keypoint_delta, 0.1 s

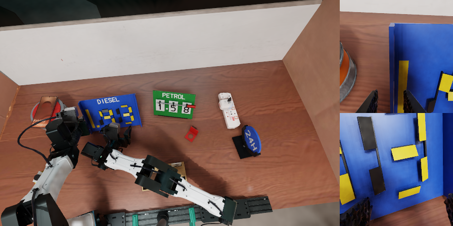R -244 815 328, 23 29 93, 97 -12 -20, 69. L -417 729 337, -15 51 85, 98 0 17, 22. Camera 878, -2 89 45, 100 2 0

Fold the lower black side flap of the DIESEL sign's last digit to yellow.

R491493499504486504504490500 L496501505498500500507500503
